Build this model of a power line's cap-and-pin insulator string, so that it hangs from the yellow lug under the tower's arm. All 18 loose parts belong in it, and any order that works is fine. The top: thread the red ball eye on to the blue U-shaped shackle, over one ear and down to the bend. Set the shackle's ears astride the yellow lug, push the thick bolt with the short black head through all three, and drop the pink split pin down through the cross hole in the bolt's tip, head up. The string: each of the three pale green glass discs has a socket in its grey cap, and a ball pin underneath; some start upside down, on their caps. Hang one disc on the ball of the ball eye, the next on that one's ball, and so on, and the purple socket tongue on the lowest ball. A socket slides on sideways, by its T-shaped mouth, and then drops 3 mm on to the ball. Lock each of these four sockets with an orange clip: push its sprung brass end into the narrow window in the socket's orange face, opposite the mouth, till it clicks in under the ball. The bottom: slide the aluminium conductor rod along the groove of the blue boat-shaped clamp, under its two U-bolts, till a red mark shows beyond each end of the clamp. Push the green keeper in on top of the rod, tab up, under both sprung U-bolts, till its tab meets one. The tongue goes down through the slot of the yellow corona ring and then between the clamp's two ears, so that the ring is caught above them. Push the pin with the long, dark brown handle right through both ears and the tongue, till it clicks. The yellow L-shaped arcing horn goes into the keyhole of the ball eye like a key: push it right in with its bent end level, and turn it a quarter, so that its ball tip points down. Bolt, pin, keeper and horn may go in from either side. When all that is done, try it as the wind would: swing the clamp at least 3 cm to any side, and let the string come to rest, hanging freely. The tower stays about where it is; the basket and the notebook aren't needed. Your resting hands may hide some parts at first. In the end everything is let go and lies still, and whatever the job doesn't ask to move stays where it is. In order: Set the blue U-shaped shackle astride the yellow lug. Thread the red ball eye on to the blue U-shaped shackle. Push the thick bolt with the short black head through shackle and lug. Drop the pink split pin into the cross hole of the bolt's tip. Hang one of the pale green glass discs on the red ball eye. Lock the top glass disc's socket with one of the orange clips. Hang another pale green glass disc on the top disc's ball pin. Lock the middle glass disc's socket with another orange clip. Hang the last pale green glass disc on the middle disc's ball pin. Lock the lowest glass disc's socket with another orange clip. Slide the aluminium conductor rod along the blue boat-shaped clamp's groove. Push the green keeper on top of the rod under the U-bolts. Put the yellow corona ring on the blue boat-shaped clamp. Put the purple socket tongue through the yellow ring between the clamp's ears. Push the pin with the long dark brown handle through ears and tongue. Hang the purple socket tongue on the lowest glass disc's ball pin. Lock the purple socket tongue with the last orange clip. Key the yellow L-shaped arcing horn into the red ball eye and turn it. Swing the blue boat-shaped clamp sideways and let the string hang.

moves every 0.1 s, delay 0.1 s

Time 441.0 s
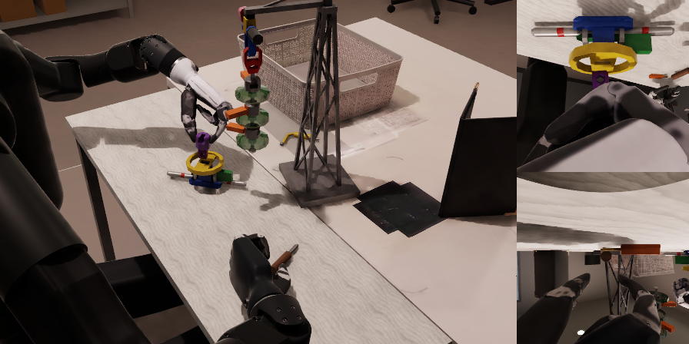C535 R504662412548536580415500552033e476618322 L471645481479548415597499476025e391632523

hold
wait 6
L500502499500501498490
L500503499500501497490
L500505499500501497490
L500506499500501497490
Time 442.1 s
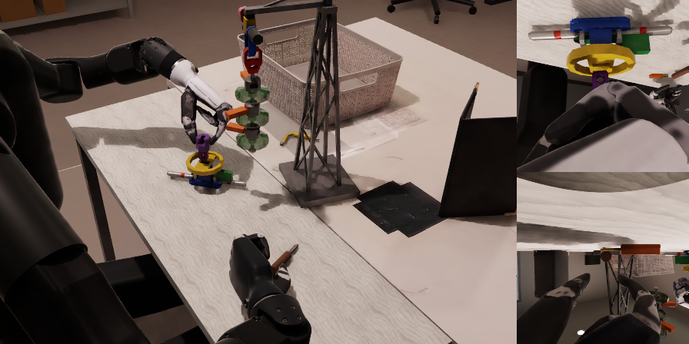C535 R504662412548536580415500552033e476618322 L471646480479549415597496474025e391633522

L500506500
L500506500
L500505500
L500505500
L500505500
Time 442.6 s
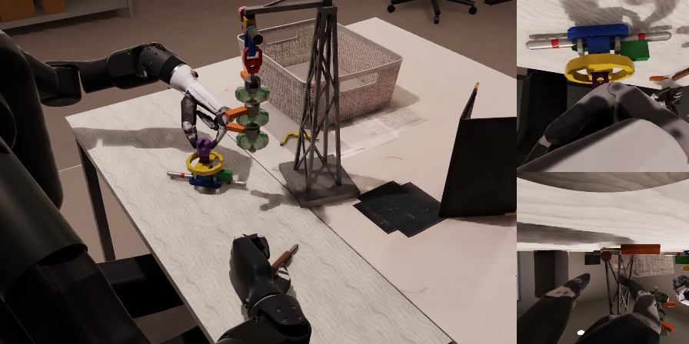C535 R504662412548536580415500552033e476618322 L471648480480550416596494474025e390634521

L500506500
L500506499
L500505499
L500505500
L500505500
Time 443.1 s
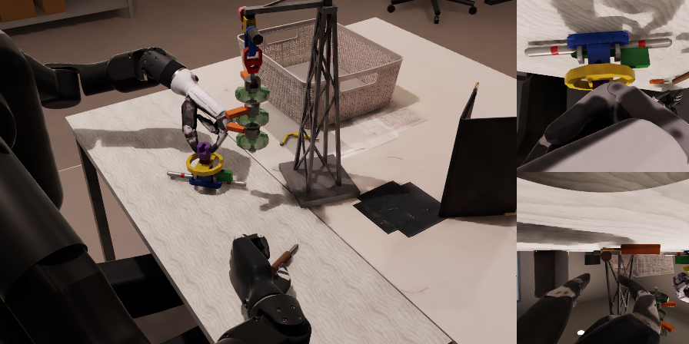C535 R504662412548536580415500552033e476618322 L471651480480550416596494474025e390635521

L500506500
L500506500
L500506500
L500506500
L500506500
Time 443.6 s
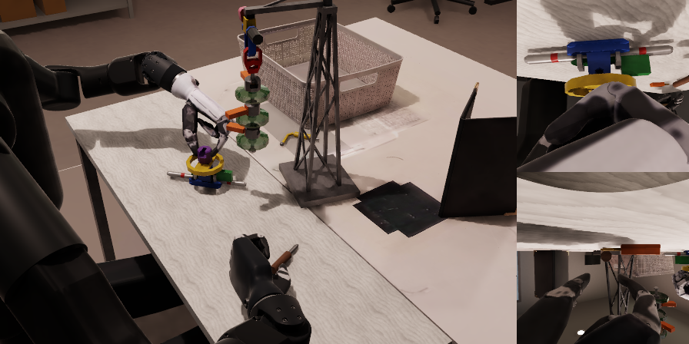C535 R504662412548536580415500552033e476618322 L471653480480550416596494474025e390636520

L499506500
L500503500
L499502500
L499503500
L499503500
L499502500
L499502500
L500502500
hold
L500500500
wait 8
R502506503
R503510506
